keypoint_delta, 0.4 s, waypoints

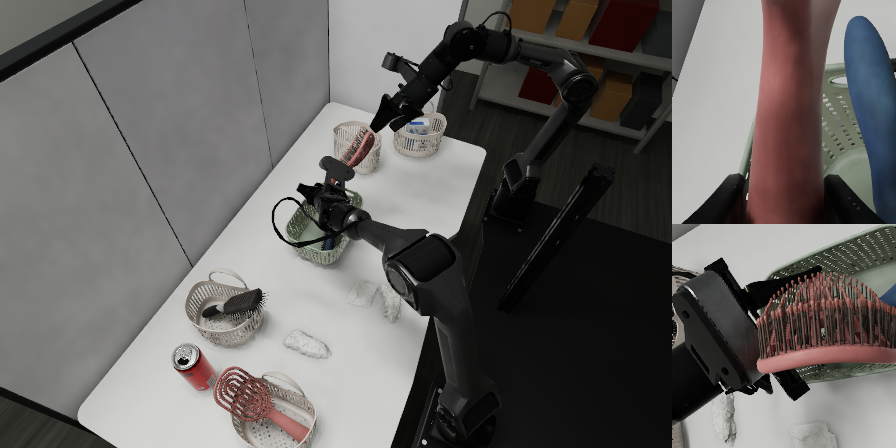R 109 551 700, -62 77 -16, 49 53 69, 99. L -30 743 669, -12 61 79, 87 44 -21, 27. Camera 897, 0 79 61, 100 0 0

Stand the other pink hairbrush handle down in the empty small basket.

R497502501500505509500497502 L502499501477488506523512495
